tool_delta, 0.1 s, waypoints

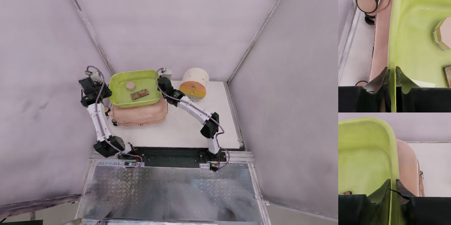R -61 645 604, -22 22 95, 96 21 18, 4. L -399 638 522, -8 52 85, 96 -19 21, 3. Camera 969, 0 87 49, 100 0 0

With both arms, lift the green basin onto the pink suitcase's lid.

R495500499499497499539 L492500506495494499540
